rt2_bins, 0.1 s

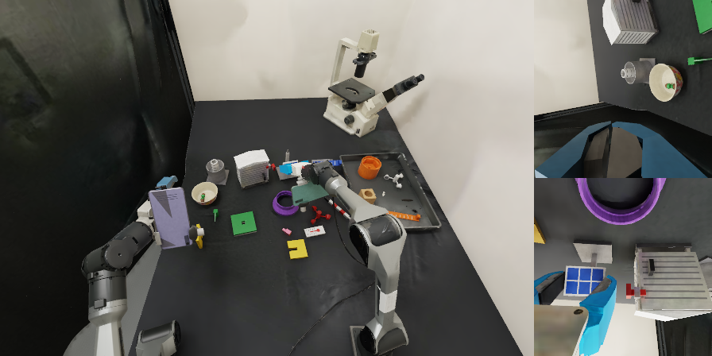R 606 -94 102, 70 18 -69, -24 97 1, 64. L 330 258 268, 87 -16 -47, -47 8 -88, 48. Camera -112 -6 858, 66 1 -75, 1 -100 -1

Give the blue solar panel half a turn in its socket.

0 128 128 128 128 128 128 165 128 128 128 128 128 128 173
